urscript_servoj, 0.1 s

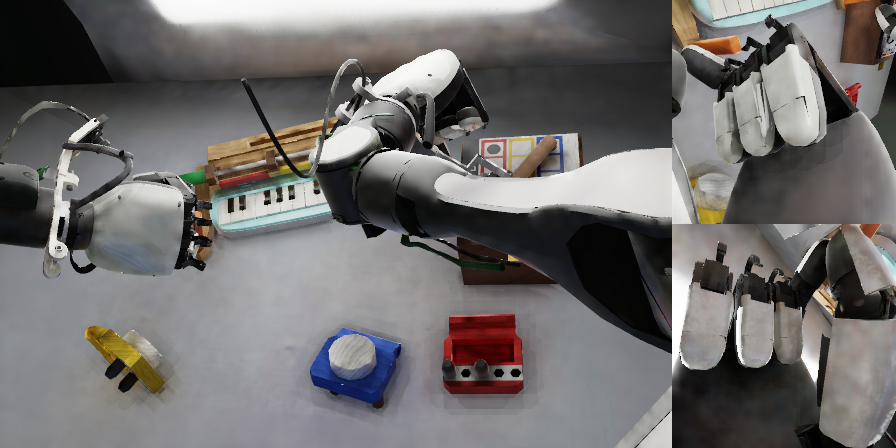R joints -22 -93 85 -85 -55 21, 552 -65 72, 10 27 -96, -99 -1 -11, 0, tips 40 86 64, 41 60 70, 22 76 5, 36 77 -8, 48 76 -26. L joints 42 -58 76 -97 38 -123, 477 236 59, 23 20 -95, 9 -98 -18, 0, tips 37 -79 60, 36 -51 62, 23 -70 6, 37 -68 -8, 51 -65 -21. Camera 6 -211 719, 56 29 -77, 20 -96 -22
servoj([-0.3837, -1.6316, 1.4749, -1.4880, -0.9532, 0.3641]) # right
rq_move(254) # right
set_thumb([0.040, 0.086, 0.064]) # right
set_index([0.041, 0.060, 0.070]) # right
set_middle([0.022, 0.076, 0.005]) # right
set_ring([0.036, 0.077, -0.008]) # right
set_little([0.048, 0.076, -0.026]) # right
servoj([0.7299, -1.0088, 1.3190, -1.6921, 0.6641, -2.1537]) # left
rq_move(255) # left
set_thumb([0.037, -0.079, 0.060]) # left
set_index([0.036, -0.051, 0.062]) # left
set_middle([0.023, -0.070, 0.006]) # left
set_ring([0.037, -0.068, -0.008]) # left
set_little([0.051, -0.065, -0.021]) # left

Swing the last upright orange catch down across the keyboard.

servoj([-0.3799, -1.6329, 1.4793, -1.4957, -0.9601, 0.3584]) # right
rq_move(255) # right
servoj([0.7287, -1.0082, 1.3035, -1.6921, 0.6425, -2.1502]) # left
